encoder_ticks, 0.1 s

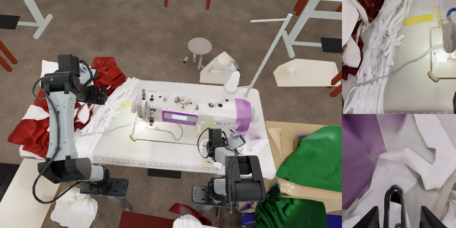R joints 6 75 16 -4 45 52, 232 -344 30, 41 -67 -63, -84 -54 2, 37. L joints 12 77 99 -85 6 12, 273 292 313, 47 0 -88, -1 -100 -1, 98. Camera -190 -45 964, 54 3 -84, 8 -100 2
2120,2898,2234,2004,2559,2635,37,2190,2923,3170,1085,2114,2180,98

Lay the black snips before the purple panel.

2121,2938,2220,2068,2554,2627,37,2190,2923,3170,1085,2114,2180,98
